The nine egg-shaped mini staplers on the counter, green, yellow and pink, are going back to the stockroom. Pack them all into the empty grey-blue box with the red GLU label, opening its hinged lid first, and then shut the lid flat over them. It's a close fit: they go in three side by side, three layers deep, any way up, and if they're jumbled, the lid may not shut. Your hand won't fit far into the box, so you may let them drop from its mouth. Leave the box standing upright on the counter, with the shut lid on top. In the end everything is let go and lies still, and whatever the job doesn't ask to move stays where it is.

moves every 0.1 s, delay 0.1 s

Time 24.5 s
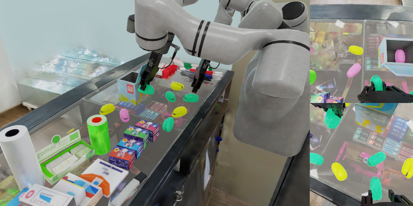C530 R539601452474596502506500600041e573533499 L491589429468594513544503590021e499524371

L477493480495501502490
L471491476495500503490
L469494490495500503490
L466496504495500503490
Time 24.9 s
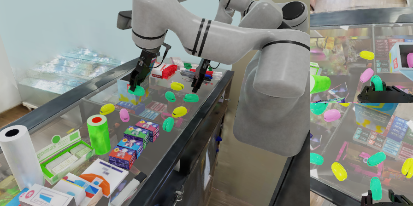C530 R539601452474596502506500600041e573533499 L482586422465593507546511588021e498522368

L467496513496501502490
L482498510
L490498514498500501490
L491498519496501502490
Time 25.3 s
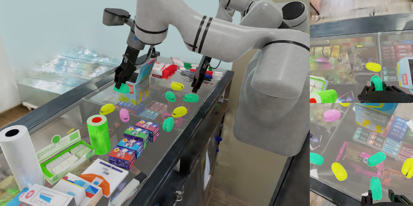C530 R539601452474596502506500600041e573533499 L471585425462593502547517587021e500521372

L492497522497501502490
L494498518
L495498514499500501490
L497499507
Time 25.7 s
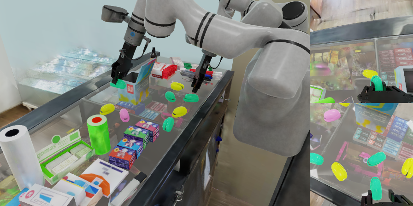C530 R539601452474596502506500600041e573533499 L467585432461592499548521585021e505520381

L502498507
L502498507499501501490
L503498508
L503498508
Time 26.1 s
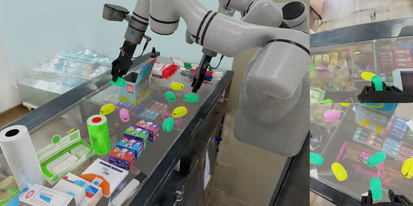C530 R539601452474596502506500600041e573533499 L467584435460591498548523585021e507519385

L503498507499500500490
L503498507
L502499505
L500499502
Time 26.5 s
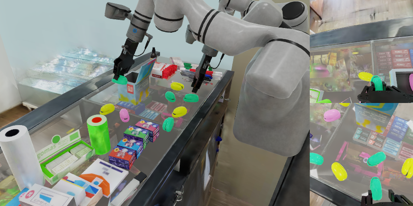C530 R539601452474596502506500600041e573533499 L468583437460592498548523584021e509519388

hold
hold
hold
R497506499 L502500506503500500490
R494513499 L505501511506500499490
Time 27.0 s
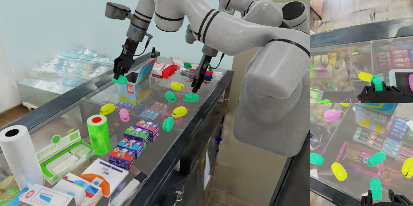C530 R539602452474596502506500600041e573533499 L468583438460591498548523585021e509519388

R494517498 L509502517511501498490
R494518499 L511503521514501497490
R495516499 L511503522515501496490
R497514499 L510503522515500496490
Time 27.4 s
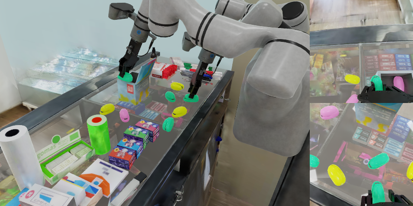C530 R536608452473596502506499600041e573537499 L473584446462592514549507587021e506521384

R498508499499500499472 L508503516512500497490
R500502499499500499472 L505502511508500498490
R500500499500501500483 L501505504504500500490
R500500499500500500491 L499507500
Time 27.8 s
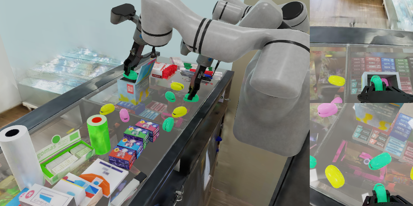C530 R535611452474597502506500600023e573540499 L476585453466590528550492586021e502524379

R500500500500499500492 L498509497
R500499500500500500492 L498509498
R500490500 L500507498
R500481500500501500490 L500503499
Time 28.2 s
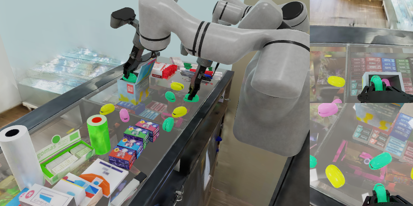C530 R536610451474597501506500600022e573539499 L475588453465589529550492586021e501526377

R497471502500504501490
R497465503501507502490
R497468504501506502490
R489475511501505501490 L500501499500500499514
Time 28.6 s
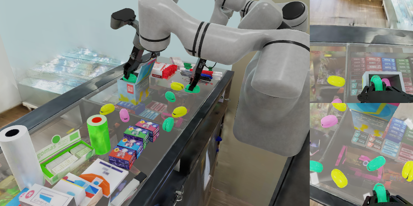C530 R535599452474596503512500599022e572532498 L475588453465589529550492586021e501527377

R480479519501508501490 L500501499500500499511
R479480520501509502490 L500500500500500500507
R478485521500507502490 L501500500
R475490524500507502490
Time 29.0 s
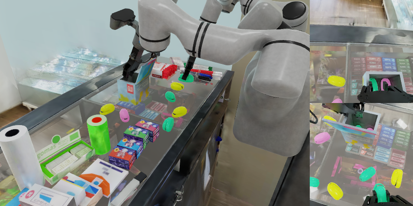C530 R528591458473596506521500598022e572527498 L475589452466589529550492586030e501527377

R475493524500508502490
R475494524500507501490 L498496497500501500500
R474493525500507501490 L496492494500503500500
R475493524501507502490 L495489492500503500500
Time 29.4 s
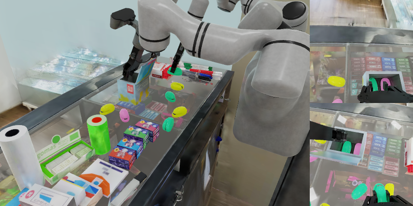C530 R518588468472595509530500595022e573526498 L475588452466589529552492585030e501527376

R473493520501507502490 L491493485499506500512
R471493518500507501490 L487496479499510501512
R471494516500507501490 L484498475499509501507
R469496507500507502490 L487500473499510500500
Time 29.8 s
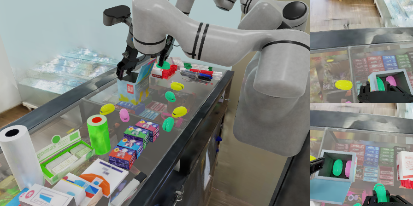C530 R506586477471595513539499592022e570524495 L471585446469589532562494578041e498526368

R466497497500507502490 L491502471499512500500e493510467
R471497493500505501490 L492502475499510501500e495510473
R478498491500503501490 L499508471498511501500
R482499492500503501490 L506510467499514500500
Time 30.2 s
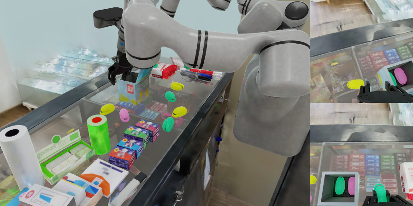C530 R494585478470594516548500588022e563523487 L469586436473590536575496566041e496529356

R488500494 L503508475499509500500
R495499496 L504509476499508500500
L511509476499512501500
L508511475498510501500
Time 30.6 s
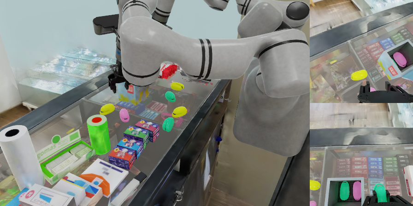C530 R490584476470594517550500587022e561522483 L472590426479590539586498551041e496533345

L506512483499509500500
L504513488500508500500
L504512490499506500500
L503509492499505500500
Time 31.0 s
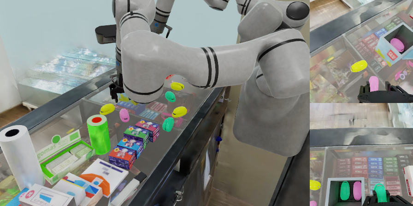C530 R490584476470594517550500587022e561522483 L474595419484590539592499539041e497536337

L503506495500505500500
L501506497500503500500
L500507499500502500500
L501508500500503500500
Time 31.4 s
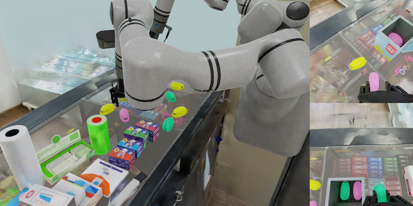C530 R490584476470594517550500587022e561522483 L475598418486591540594500534041e497538335

L501508500500503500500
L500507500500502500500
L500504499
hold
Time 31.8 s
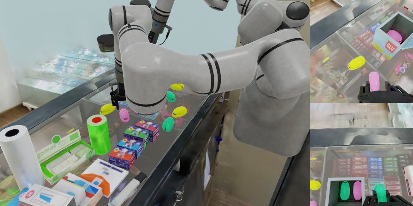C530 R490584476470594517550500587022e560522483 L475600418487591540595500530041e498539334

hold
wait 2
R494501492501500501490
R489502483
R483502473501499503490 L499505503500502500500
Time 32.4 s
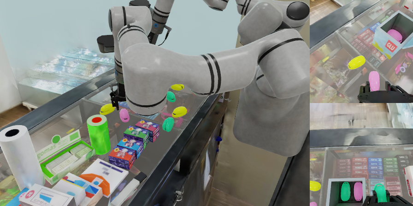C530 R489584474470594518550500587022e559522481 L475601418487591540595500530041e498540334

R480502470502500505490 L499509506500503500500
R483502473502499504490 L500510505
R486502477502499502490 L499512507500502499500
R487501480501500502490 L498516508
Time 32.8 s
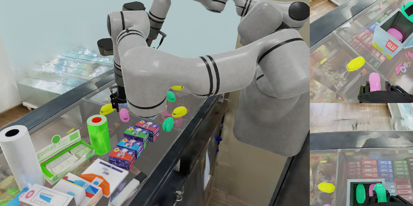C530 R482585464465592520550500587022e555523473 L474604419488591541596500527041e498542335

R492507487 L499516508
R497513496 L500513508
R500517501 L500507504500501500471
R500517500 L500502502500501500471
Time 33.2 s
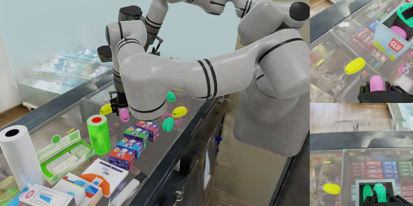C530 R479588460463591521549500587022e554524469 L474609422489591541597500526036e497545338

R500516500 L500500501500500500483
R500515500 L501500501500500500492
R500510500 L501500501500500500492
R500505500 L500500501500500500493
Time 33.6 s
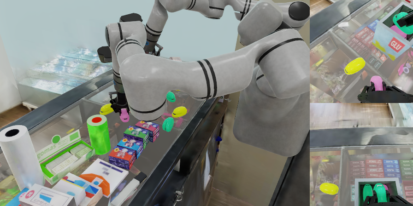C530 R479594460464591520549500587022e554528470 L474610422489591541597500526021e497545338

L500491500500498501490
L500481500499497501490
R500500500500500500514 L499474500497493502490
R500500500500500500510 L499472501496487503490
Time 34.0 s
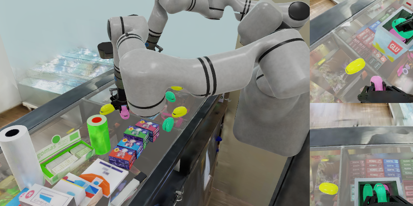C530 R479595460464591520549500587023e554528470 L474606422487591539595500531021e497542339

R500500500500500500506 L498472502495486505490
L497472502495486505490
R500490500 L495474506495486505490
R500480500 L493476509495485505490
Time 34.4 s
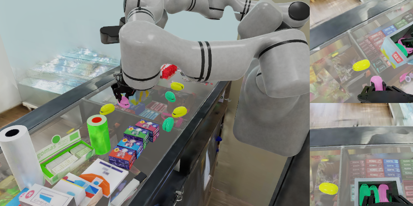C530 R479595460464591521549500587031e554528471 L473595422476593528585507552021e495533348

R507477511500497501511 L492481513496486504490
R515481522499495501511 L492485516496488503490
R515488524499497500507 L494490513497491502490
R515493526500496500500 L496491513497492502490
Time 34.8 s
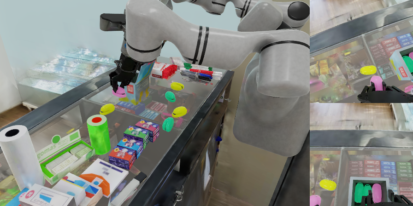C530 R483587464462591518545500589041e557525477 L469589426467593517573514567021e497526362

R518497527499493500500 L495492513496490502490
R521498533499493500500e524509537 L496491516497490503490e512495536
R524497531499493500500e527510535 L500493516497490503504e514496535
R527498529499493500500 L505495515497490502490
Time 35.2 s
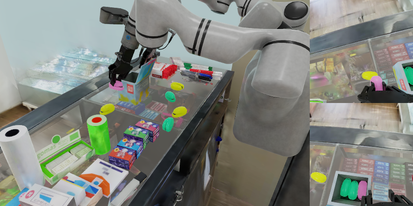C530 R490586474461591513534501594041e565527490 L466585431462592507561519577021e501523374

R527498528499493500500 L505494516497491502493
R530497517499492500500 L504495513498494501493
R534496506499492500500 L505497510498495501493
R536496501500492500500 L503498507498496501490
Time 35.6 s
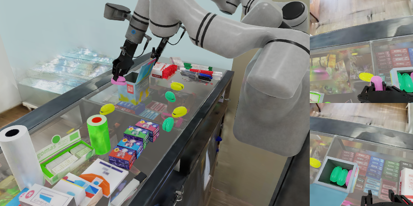C530 R502585482459591507522503598041e577529502 L468584436460591500551523583021e507521385

R535496497500492500500 L503498504
R534496491499492500500 L501499501
R533496489500493500500 L500499500500500501504
R520498495500496500500
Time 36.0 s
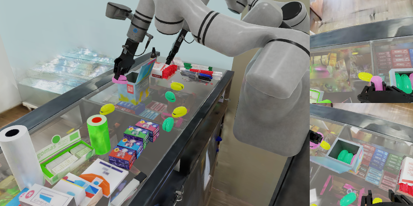C530 R516584478459591500509504599041e588529508 L468583438459591498549524584021e509520389

R517498495500496500500 L500499499500499500490
R519497493500496500500
R520498493500496500500
R516498495500497500500
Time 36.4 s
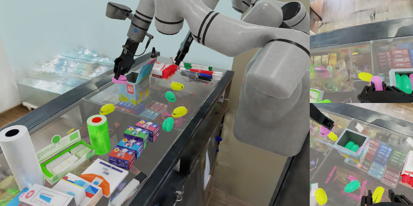C530 R524583474459591497502504600041e593529510 L468583437459591498548524584021e509520389

R513498496500498499500
R508498499 L500500500500500500504
R507499499500499500500e503504501
R507499498500498500500e504505501 L500500500500500500490
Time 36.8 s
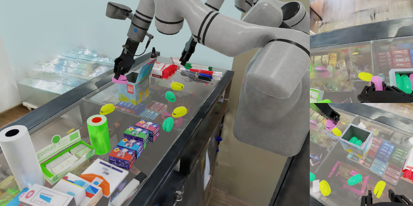C530 R528582473459591496500504600041e595528511 L468583437459591497548524584021e509520389

R508500497
R507499497500498500500
R507499498 L500500500500500500504
R507499498500499500500 L500500500500500500490
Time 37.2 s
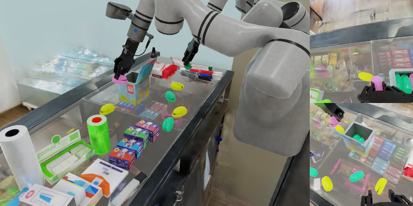C530 R531582471459591495497505600041e596529511 L468583437459591497548524584021e509520389

R504499500 L500500500500500500493
R501499501 L500500500500500500494
L500500500500500500493
hold
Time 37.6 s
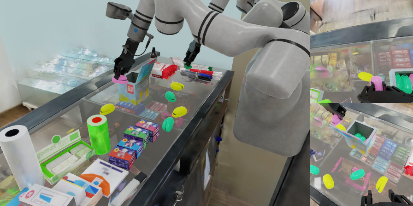C530 R532582471459591494496505600041e597529511 L468583437459591497548524584021e509520389

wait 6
R499503491500497500500 L502501505502500500490
R497505482499494500500 L505501511504500499490
R495509471499490500500 L507503516507501499490
R494510466499489500500 L509504519509501498490
R495509468499490500500 L508504516508501498504
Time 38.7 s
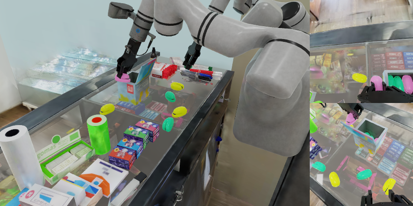C530 R531584463460591490487505599041e592530510 L471584442460592504548517586020e509521388

R495509468499490501500 L506503515507501499500
R494510465499489500500 L507503516507501499490
R494510464498488500500 L507503516508500498490
R494510464498488500500 L505502512506501499490
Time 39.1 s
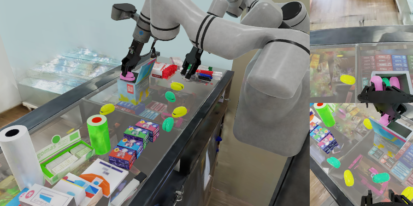C530 R529588450462591483472506596041e584533506 L474585449462591515549506587021e507523386

R495511464499489500500 L503502508504501499504
R494510464499489500500 L503501507504500499500
R495514466498487500500 L501506503502500500490
R496520468498487500500 L498511499
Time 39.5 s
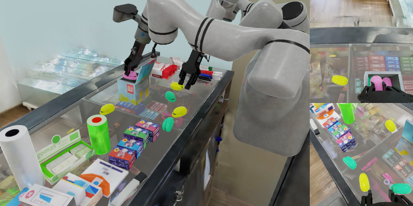C530 R527592437465591476457507590041e576537501 L476586453463591521550500587021e505525385

R498517477498491499500 L498511498
R500516488499493499500 L499507497500500500504
R500519496499494500500 L499503497
R501513498499497500500 L498501498500500500490
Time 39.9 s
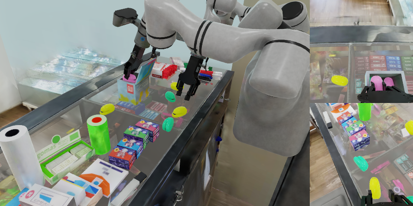C530 R525599430469590471444508583041e573542498 L475589452463591521550500587021e504527384

R501504499 L498500499
L499500500500500500514
Re499505498 L499500500500500500512
Re498505498 L499500500500500500507
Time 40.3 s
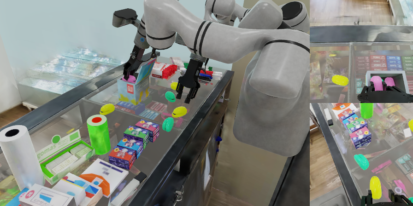C530 R526601430469590470444508582041e574544499 L475589452463591521550500587027e504527383

R501502498
hold
hold
hold
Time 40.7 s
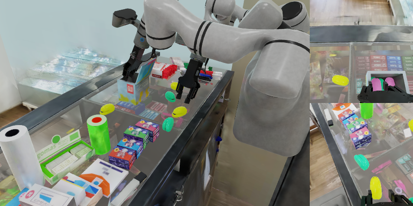C530 R526601429469590470444509582041e574546498 L475589452463591521550500587031e504527383

hold
L499493498501498499500
L497487496501496499500
L493488492503489498511
L491494488504484496511
L489498485504483495507
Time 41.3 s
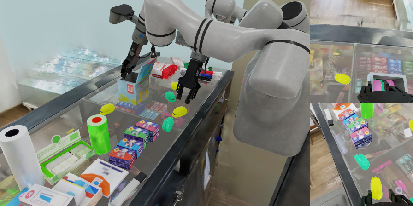C530 R526601429469590469443509582041e574546498 L473585450463591520540496592037e504525383

L488500484504483495500
L488502484504483495500
L489504484504482495500
L490506484504482495500
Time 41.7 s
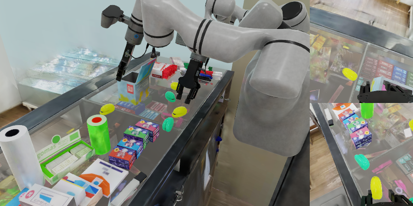C530 R526601429469590469443509582041e574546498 L469585444465592517515488598041e503525380

L490506484504482496500e496510494
L489507484504482496500e496511494
L491511484504483495500
L492511485504483495500
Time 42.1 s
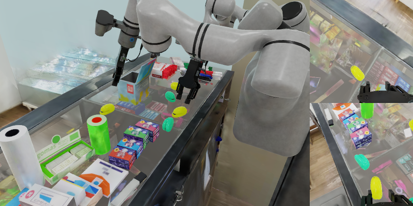C530 R526601429469590469443509582041e574546498 L464587438467593514487481597041e501528378

L491510484504482495500
L491510485504482495500
L491510485504482495500
L493512488504482495500
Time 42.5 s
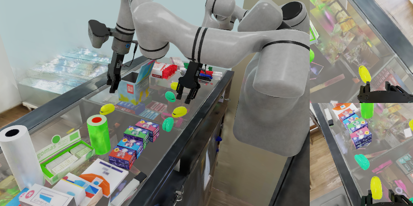C530 R526601429469590469443509582041e574546498 L461591433470595512461476589041e500531375

L494512491504484496500
L498509495503490497500
L500509498502493498500
L500509500502492498500
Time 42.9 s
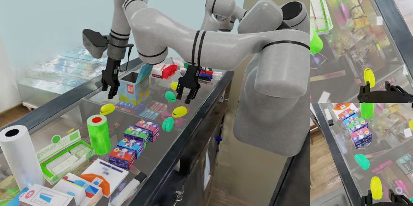C530 R526601429469590469443509582041e574546498 L459595429473595511443474578041e499533374

L501509500502493498500
L501509500502493498500
L501507499501496498500
L501506500501496498500
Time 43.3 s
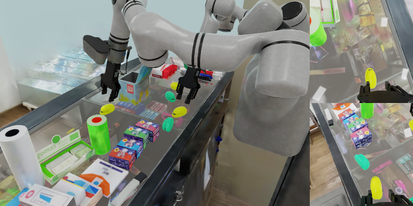C530 R526601429469590469443509582041e574546498 L459598429474596511435474571041e499535374

L500507500501493498500
L501506500501496499500
L501503501
hold
